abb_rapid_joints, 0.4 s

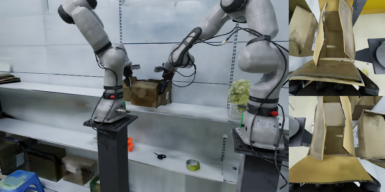R joints 25 26 34 -125 -9 164 -25, 303 180 126, 0 35 -94, 100 -6 -2, 53. L joints -42 -35 69 -166 22 141 94, 313 400 134, -2 -36 -93, -100 5 0, 53. Camera -943 -194 405, 90 36 -23, 37 -93 0
T_ROB_R: MoveAbsJ [25.2,26.3,33.8,-124.7,-9.2,163.6,-24.8], vmax, fine, tool0;
T_ROB_R: g_MoveTo 53.4;
T_ROB_L: MoveAbsJ [-42.4,-35.2,69.4,-166.4,22.1,141.4,94.0], vmax, fine, tool0;
T_ROB_L: g_MoveTo 53.5;

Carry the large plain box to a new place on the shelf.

T_ROB_R: MoveAbsJ [11.9,21.4,43.0,-134.2,-3.3,167.4,-34.1], vmax, fine, tool0;
T_ROB_R: g_MoveTo 53.0;
T_ROB_L: MoveAbsJ [-50.7,-34.4,66.4,-169.6,18.8,147.8,85.0], vmax, fine, tool0;
T_ROB_L: g_MoveTo 53.0;
